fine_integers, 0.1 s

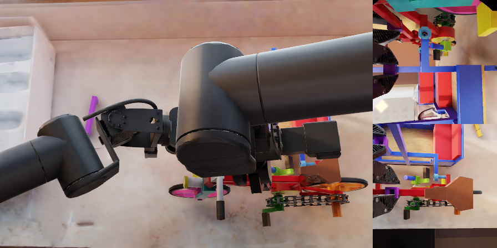R 305 -94 186, 1 -25 -97, -100 -3 0, 18. L 386 -73 189, 3 -97 -25, 100 3 0, 18. Camera 159 0 909, 32 6 -94, 2 -100 -6
30512,-9443,18602,21229,-20521,2746,1812,38629,-7293,18920,13625,14074,-10601,1816

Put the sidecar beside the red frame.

30494,-9449,18604,21229,-20529,2752,0,38633,-7930,18934,13645,14063,-10606,0
